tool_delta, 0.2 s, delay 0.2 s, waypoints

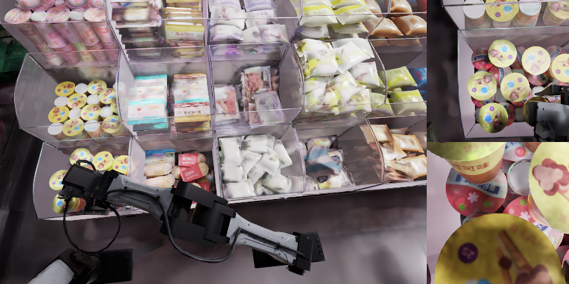R -360 686 93, -56 83 -2, -2 2 100, 81. L -455 383 113, -4 85 52, 100 -1 9, 81. Camera 705, 4 92 40, 100 -4 0

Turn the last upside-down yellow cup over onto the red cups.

R565506417499505500501 L500499500500501499501
